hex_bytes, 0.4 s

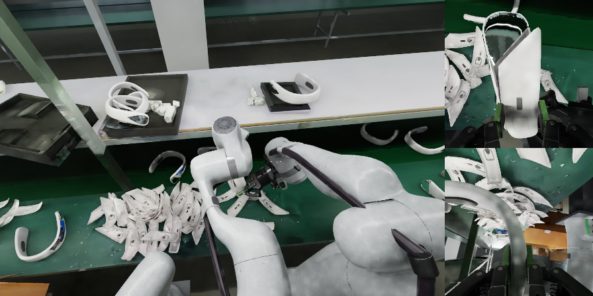R 54 847 455, -76 62 -17, 32 14 -94, 20. L 32 732 514, 10 96 26, 96 -16 22, 46. Camera 1073, -2 76 64, 100 3 0

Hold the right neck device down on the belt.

7FF804804800800800FFA8027D77F980B7FF7FFEC6
